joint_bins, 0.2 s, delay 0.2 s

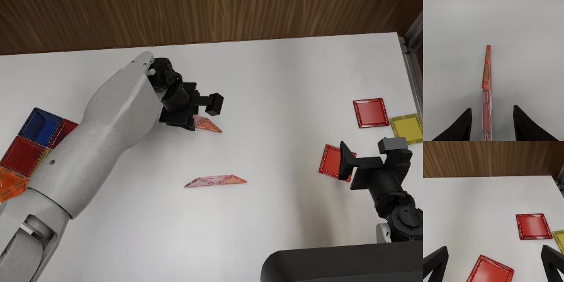R joints 31 -3 -2 125 -5 -27 1, 443 -233 150, 92 2 -39, 1 -100 -3, 89. L joints 36 36 -53 -81 -18 12 76, 573 124 50, -9 -33 -94, -95 30 -1, 41. Camera 146 111 1002, 36 -3 -93, -8 -100 0

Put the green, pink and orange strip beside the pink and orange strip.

128 128 128 128 128 128 128 252 128 128 128 128 128 128 128 1
